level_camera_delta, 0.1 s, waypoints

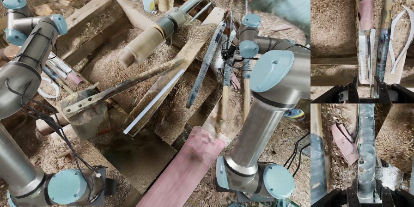R 427 927 691, 0 100 0, -97 0 25, 45. L -621 769 716, -22 96 19, -64 1 -77, 39. Camera 968, -2 91 42, 100 2 0

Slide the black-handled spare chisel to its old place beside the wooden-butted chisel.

R500488501501500500501 L500500500500500500499
